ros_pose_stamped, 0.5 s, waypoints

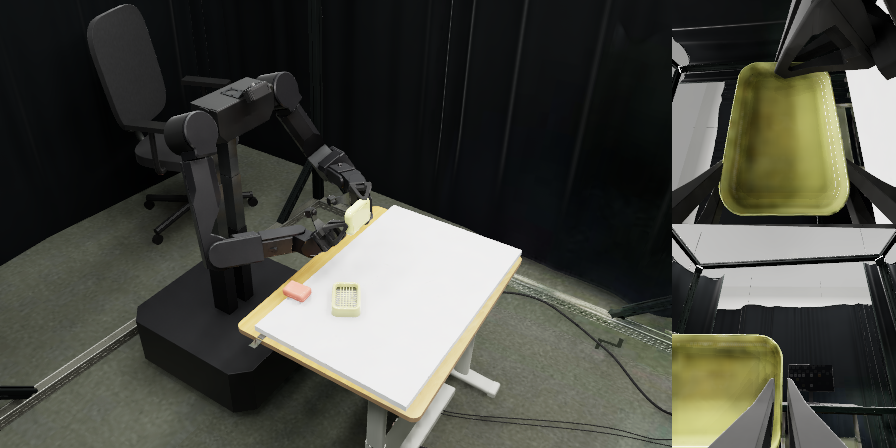R 460 -65 220, 70 3 71, 2 -100 2, 9. L 465 33 222, 65 -76 8, 10 -2 -99, 83. Camera 1246 -1299 1225, -46 69 -56, 83 55 0
right_pose: {position: {x: 0.4597, y: -0.0647, z: 0.2203}, orientation: {x: -0.381, y: -0.013, z: -0.924, w: 0.008}}
right_gripper: {position: 0.0093}
left_pose: {position: {x: 0.4650, y: 0.0333, z: 0.2215}, orientation: {x: -0.214, y: 0.642, z: -0.682, w: 0.277}}
left_gripper: {position: 0.0827}

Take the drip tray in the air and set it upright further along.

right_pose: {position: {x: 0.4562, y: -0.0647, z: 0.2162}, orientation: {x: -0.381, y: -0.013, z: -0.924, w: 0.008}}
right_gripper: {position: 0.0354}
left_pose: {position: {x: 0.4648, y: 0.0334, z: 0.2214}, orientation: {x: -0.216, y: 0.642, z: -0.681, w: 0.277}}
left_gripper: {position: 0.0749}
